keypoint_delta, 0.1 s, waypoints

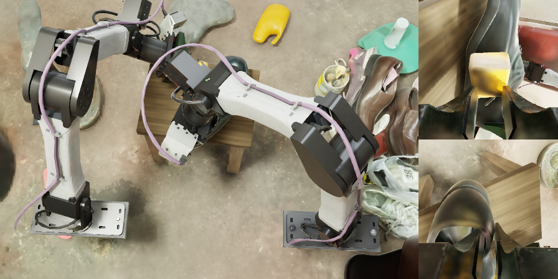R -53 943 343, -40 91 -13, -85 -32 41, 13. L -34 949 451, 90 43 -11, 42 -90 -9, 30. Camera 1292, 0 95 30, 100 0 0

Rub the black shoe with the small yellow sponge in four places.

R494496500485494506506500495 L515506525493518501501495497
